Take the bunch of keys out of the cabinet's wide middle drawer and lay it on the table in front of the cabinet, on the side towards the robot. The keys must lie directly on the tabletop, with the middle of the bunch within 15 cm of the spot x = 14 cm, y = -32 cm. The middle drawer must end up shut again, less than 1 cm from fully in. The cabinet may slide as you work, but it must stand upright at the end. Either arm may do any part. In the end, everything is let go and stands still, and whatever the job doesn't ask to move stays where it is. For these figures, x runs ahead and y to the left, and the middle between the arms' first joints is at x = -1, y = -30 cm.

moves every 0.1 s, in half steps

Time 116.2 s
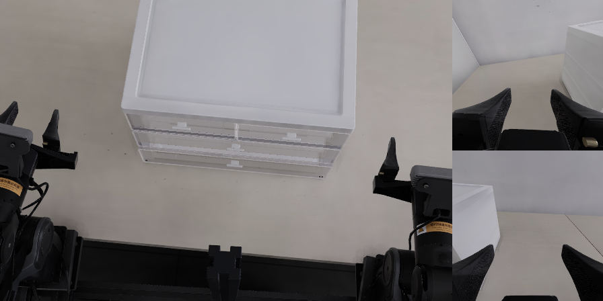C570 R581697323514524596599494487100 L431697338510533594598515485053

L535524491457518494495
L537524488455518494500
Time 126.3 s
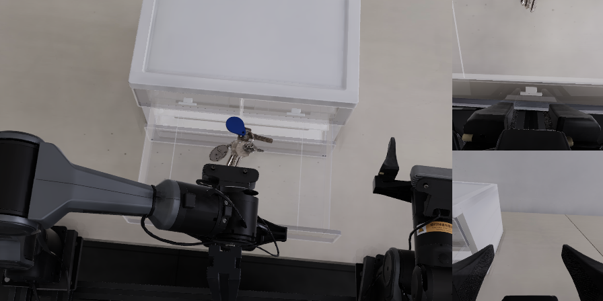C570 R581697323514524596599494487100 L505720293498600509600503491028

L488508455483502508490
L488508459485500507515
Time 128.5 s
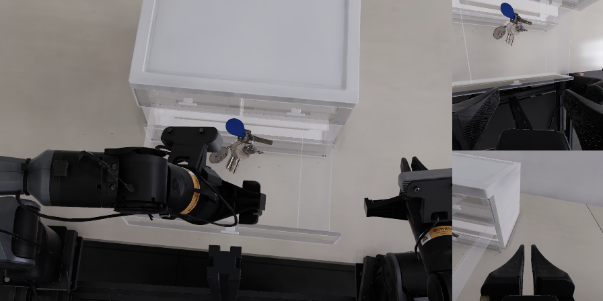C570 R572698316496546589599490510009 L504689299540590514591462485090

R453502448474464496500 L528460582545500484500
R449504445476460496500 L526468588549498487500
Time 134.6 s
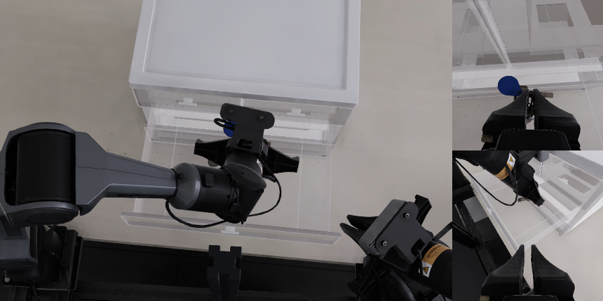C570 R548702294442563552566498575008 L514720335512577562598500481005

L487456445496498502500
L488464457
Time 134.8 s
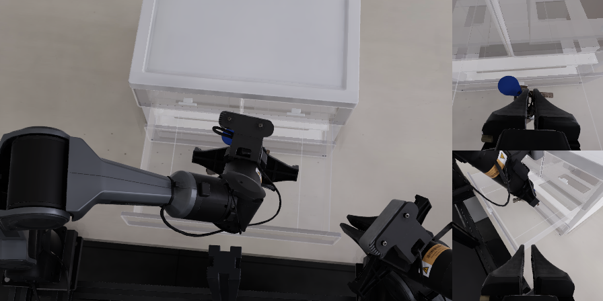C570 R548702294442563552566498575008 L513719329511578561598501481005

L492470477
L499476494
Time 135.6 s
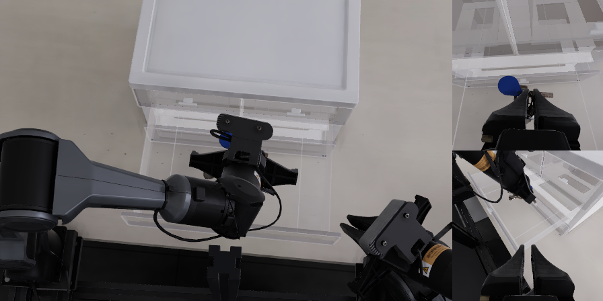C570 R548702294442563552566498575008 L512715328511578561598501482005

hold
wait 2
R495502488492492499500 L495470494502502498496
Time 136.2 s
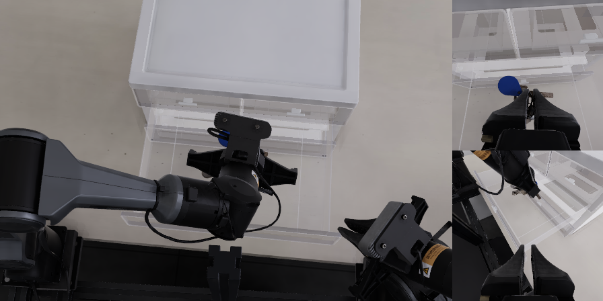C570 R547702292439565546561500579008 L512710327512577562598499481005

R485510465471478491500 L479434488502502496496
R482512460465474487500 L464440485
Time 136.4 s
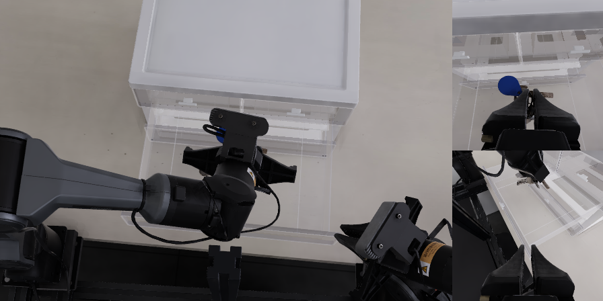C570 R545702289438569537555505583008 L511704325514577562598498481005

R478520458462472484500 L442462483
R478524460464472479500 L424486483499500506496
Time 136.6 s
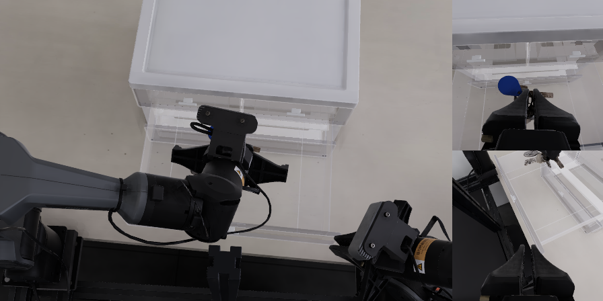C570 R543704285438575524548511587008 L506699324515577562598497480005

R477530466467474473500 L441506490499498508496
R473532472471476471500 L467510495499498506496
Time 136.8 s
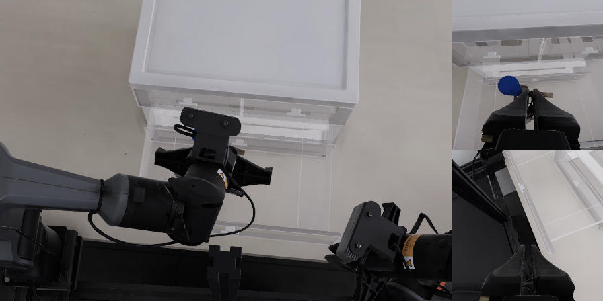C570 R542707282443581512542516590008 L501699323513577562598498481005

R474536482478482464500 L488508499
R475540492486484459500 L494506501
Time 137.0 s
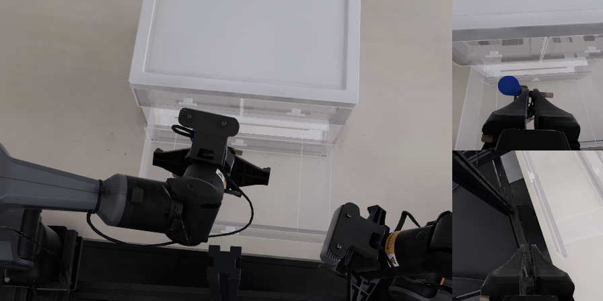C570 R540710280447585504537519591008 L501700323513578562598499481005

R479542508496492456500 L496506500
R482542522504494457500 L496506500
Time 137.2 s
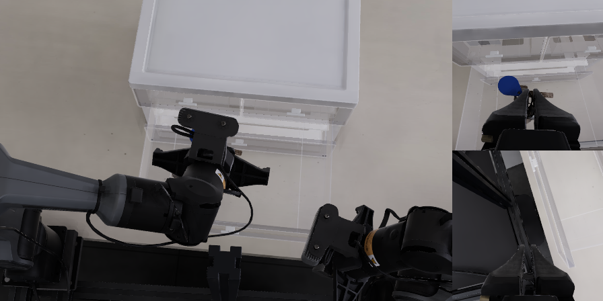C570 R539714280461592499536516592008 L501700323513578562598499481005

R492528547513502469500 L496506500
R501516572522508480500 L498504500
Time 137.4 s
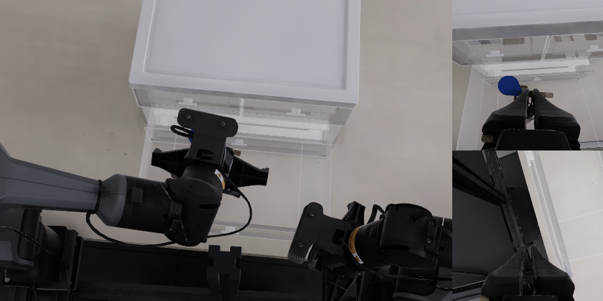C570 R538716283468595502538511592008 L500700323512578562598500481005

R507508590527512487500
R508504600529514489500
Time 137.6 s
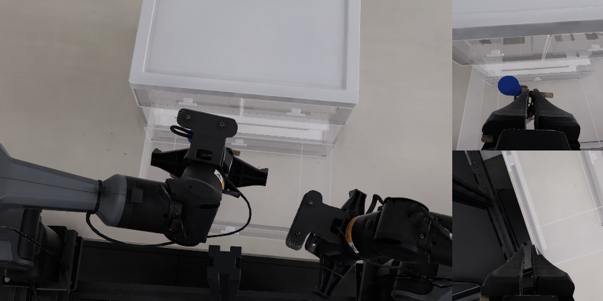C570 R539717289470595510542504591008 L500700323512578562598500481005

R507504596527512491500
R508504600528512497500
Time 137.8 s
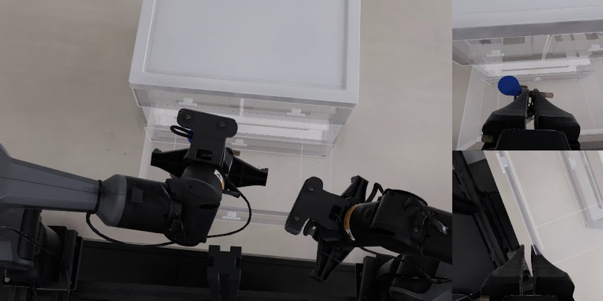C570 R539717294472595516545499589008 L500700323512578562598500481005

R508502602530514503500
R508504588526512504500
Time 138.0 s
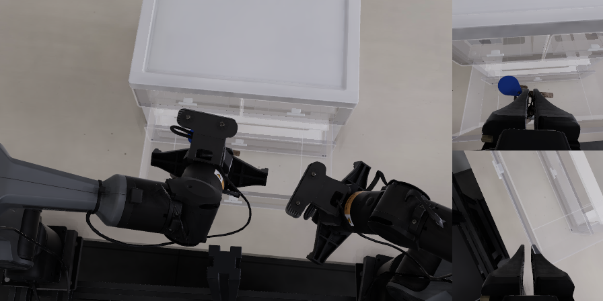C570 R539717304470592526550492586008 L500700323512578562598500481005

R510506583527514507500
R512508585529516511500
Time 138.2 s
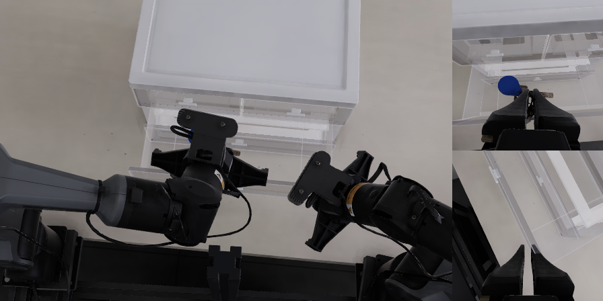C570 R540717310468588534554488583008 L500700323512578562598500481005

R512508585530518517500
R510508583530518519500
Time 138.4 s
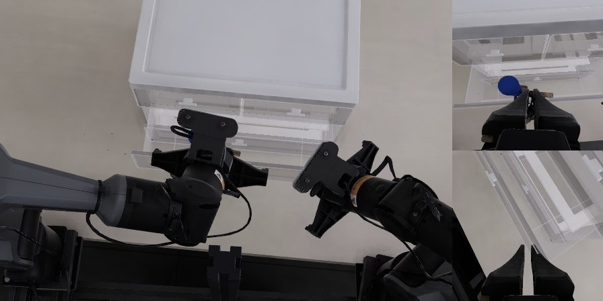C570 R541717316465583544559483579008 L500700323512578562598499481005

R510506581528522521500
R509506577524524522500
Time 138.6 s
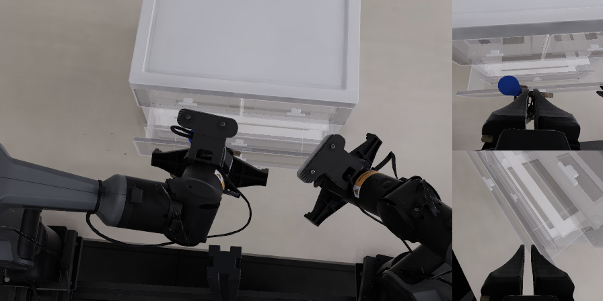C570 R541717322462577552564481574008 L500700323512578562598499481005

R507504558517520514500
R509504551515518509500
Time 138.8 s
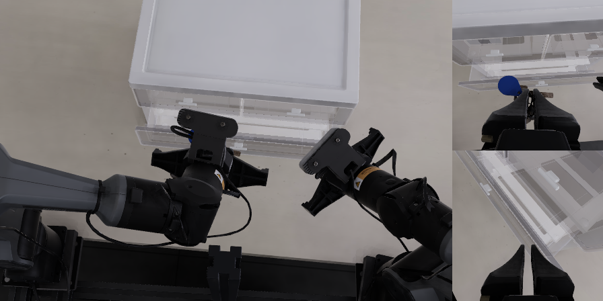C570 R541718326462572557569481570008 L500700323512578562598499481005

R511504547513518507500
R513504547513518505500
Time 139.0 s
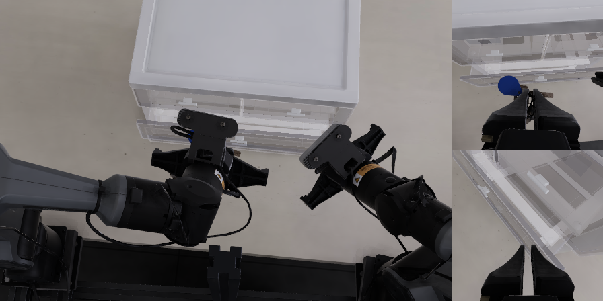C570 R541718330463569562571479567008 L500700323512578562598499481005

R512504541511518505500
R511506531507514505500
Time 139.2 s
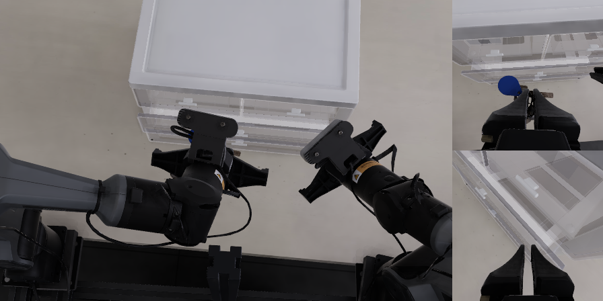C570 R542718332464567565574478563008 L500700323512578562598499481005

R509506527506512503500
R508508523504512502500
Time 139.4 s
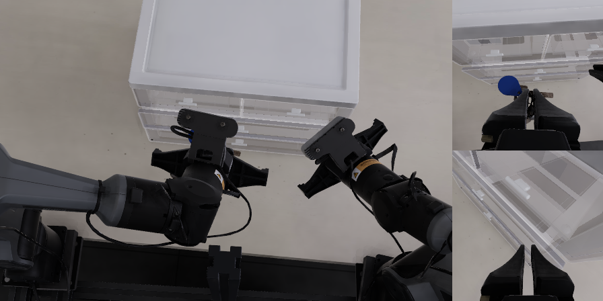C570 R542718334465565567576478561008 L500700323512578562598499481005

R506508524506510499500
R504508524506510499500
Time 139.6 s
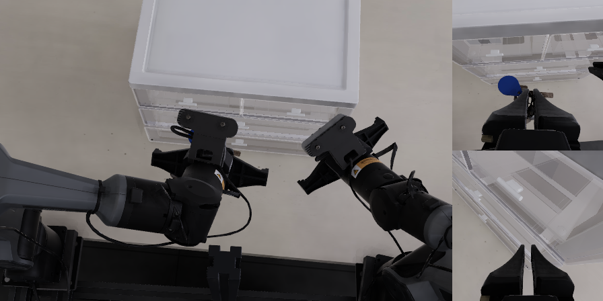C570 R543718336467564570578477558008 L500700323512578562598499481005

R502508524506510501500
R504508516504506500500
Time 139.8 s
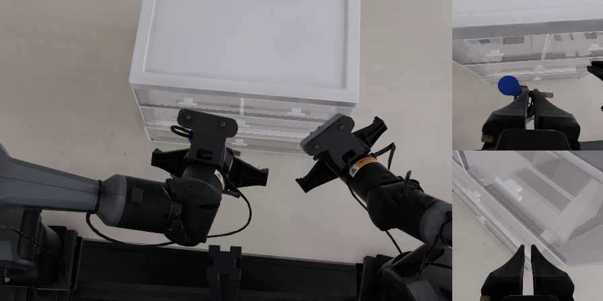C570 R543718337467563571579477557008 L500700323512578562598499481005

R503504512
R503502510
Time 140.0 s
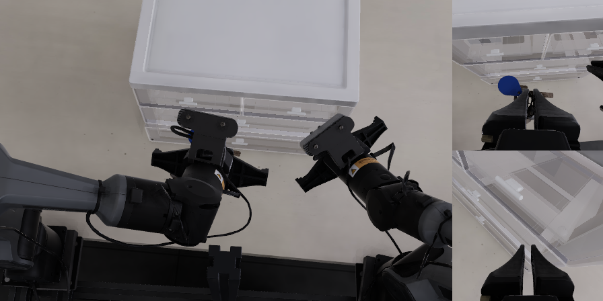C570 R543719337468562571579476557008 L500700323512578562598499481005

R503502510
R501502510
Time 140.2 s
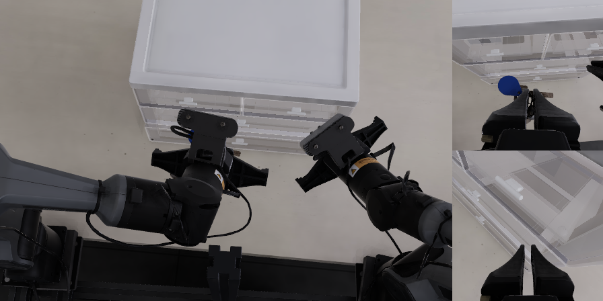C570 R543719337468562571579476557008 L500700323512578562598499481005

R503502510
R501502508
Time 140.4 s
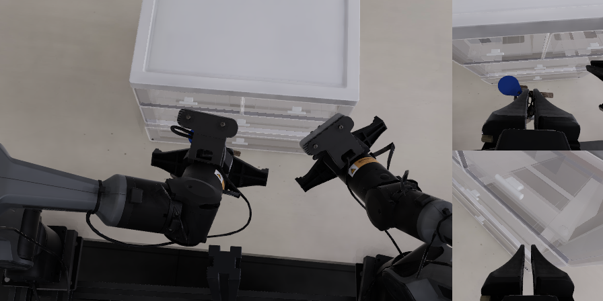C570 R543719337468562571579476556008 L500700323512578562598499481005

R501500506
R501498506
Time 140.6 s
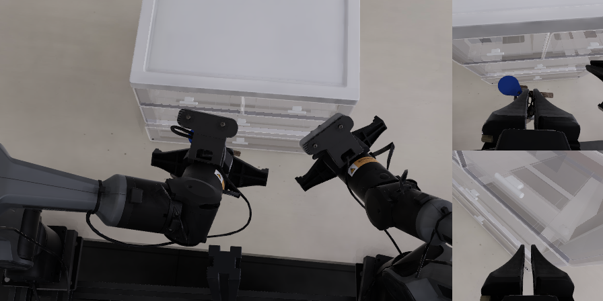C570 R543719337469562572579476556008 L500700323512578562598499481005

R500498504
hold
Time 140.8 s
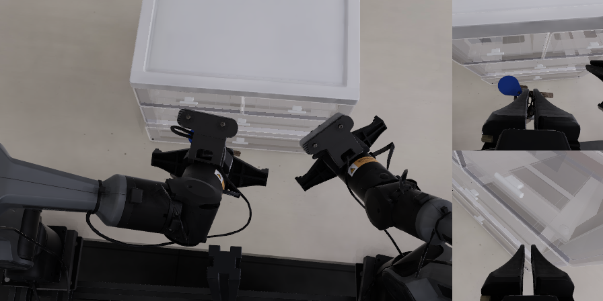C570 R543719338469562572579476556008 L500700323512578562598499481005

R500498504
hold
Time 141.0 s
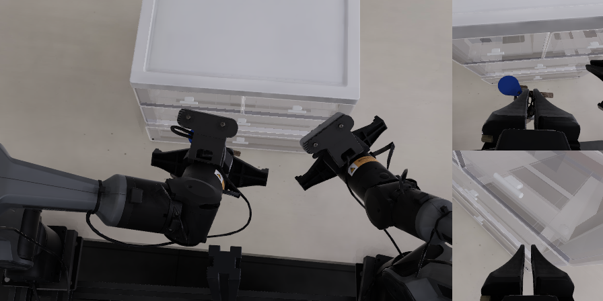C570 R543719338469562572580476555008 L500700323512578562598499481005

hold
hold
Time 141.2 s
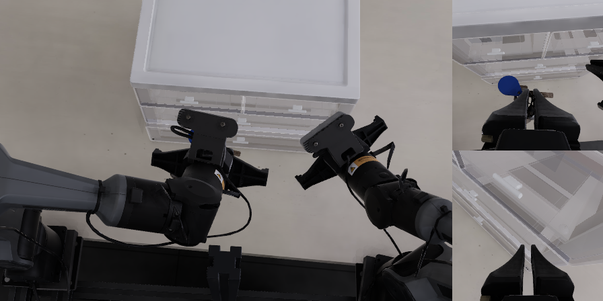C570 R543719338469562572580476555008 L500700323512578562598499481005

hold
R497494470501494506500 L506508501494510497496
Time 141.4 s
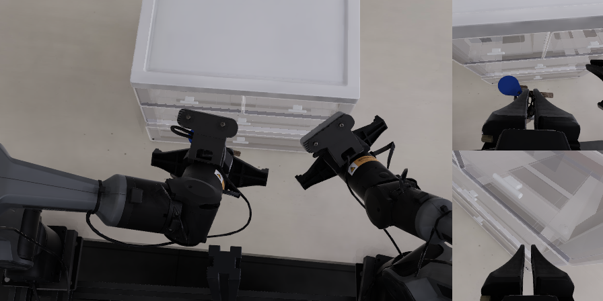C570 R543719338469562572580476555008 L500700323512578562598499481005

R494492440501488510500 L512518501487520495496
R493496430499486510500 L512518501485522495496
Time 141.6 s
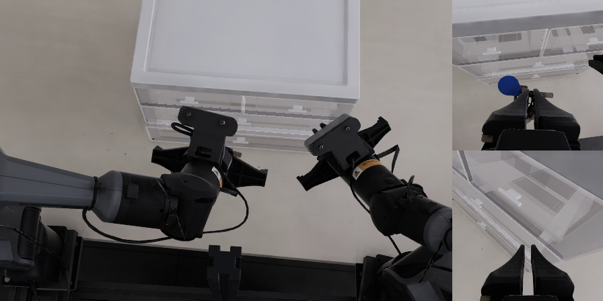C570 R543715336465557574580478555008 L501702323517580558597497475005

R501506428492484505532 L516522500483528492496
R508506437488486501532 L518526498479532490496
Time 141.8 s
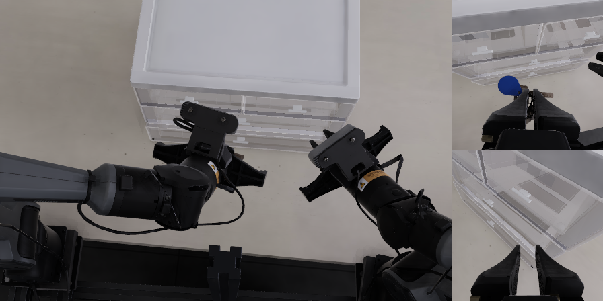C570 R542714332461556573579480557029 L502704324522582553595495469005

R508512453488490499519 L520532498479538488496
R505520465487492495500 L524534496478540484496
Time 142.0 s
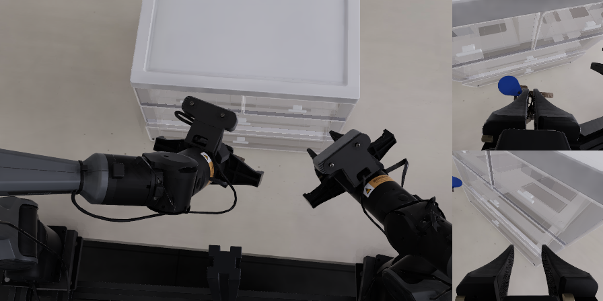C570 R543712329459556572579481559039 L503707324529585545591490460005

R504522476490494497500 L526534494482542482496
R504522478492496497500 L527534491484540477496
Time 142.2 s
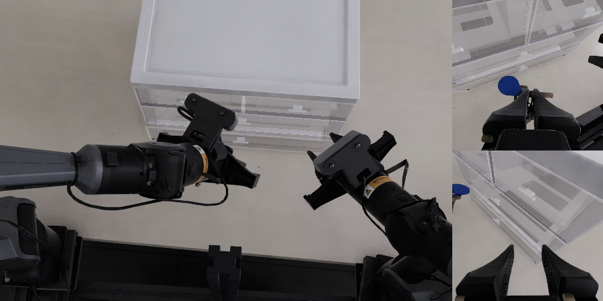C570 R543713329459557571578482559040 L504711324536586537586485451005

R502522480492496497500 L529538487488540475496
R504522482491496495500 L531542485491540471496
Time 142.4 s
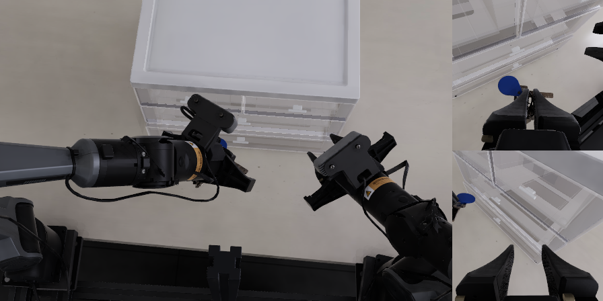C570 R543713328459557571578482559040 L505714323543585531581480444005

R502520484493496495500 L534554495502528474496
R501512490496496496500 L535566509504520478496
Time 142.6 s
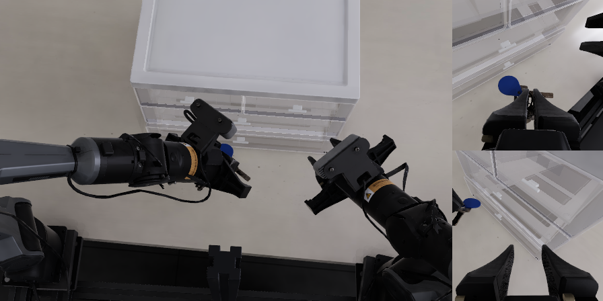C570 R543715327459560569577482561040 L507720322552582524572473436005

R499506494 L527546509502510484496
L518520504501506490496
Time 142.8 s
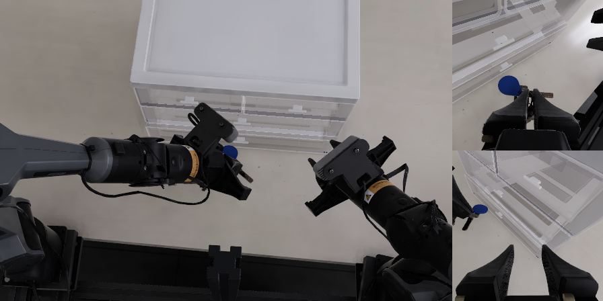C570 R543716327459560569577482561040 L508724323555580523569471434005

L512500501499502492496
L510498501
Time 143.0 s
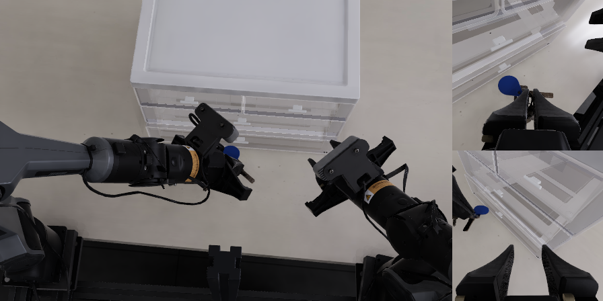C570 R543716326459560569577482561040 L509724323556579523569470434005

L508498501
L508500501
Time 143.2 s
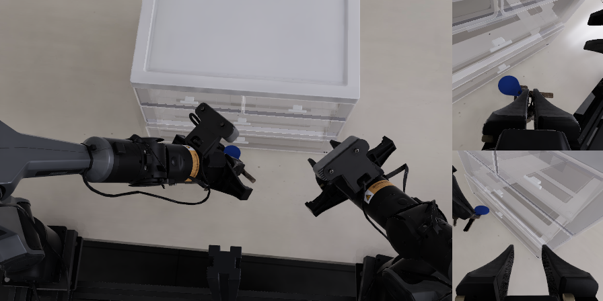C570 R543716326459560569577482561040 L509724323557579522568470434005

L506500499
hold
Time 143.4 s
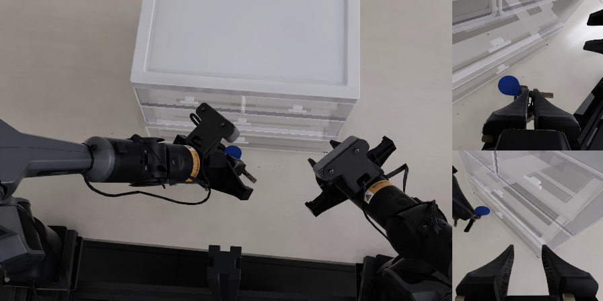C570 R543716326459560569577482561040 L509724323557579522568469433005

hold
hold
